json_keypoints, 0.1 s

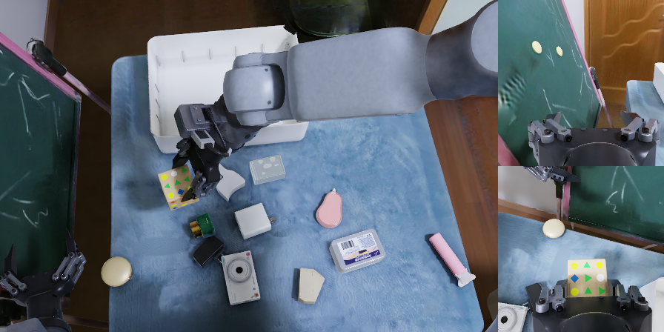R 522 -32 136, 12 47 -88, 99 -9 9, 56. L 535 219 132, 94 -13 -30, -14 -99 0, 90. Camera 127 22 1016, 39 -19 -90, -44 -90 0
{"right": {"points": [507.8, -88.0, 240.8, 484.5, -28.7, 132.3, 559.7, -35.4, 139.0]}, "left": {"points": [422.0, 235.2, 167.8, 527.8, 165.0, 131.8, 542.9, 273.8, 131.8]}}

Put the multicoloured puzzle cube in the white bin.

{"right": {"points": [538.2, -107.2, 247.6, 539.7, -49.0, 141.2, 574.1, -53.6, 144.9]}}
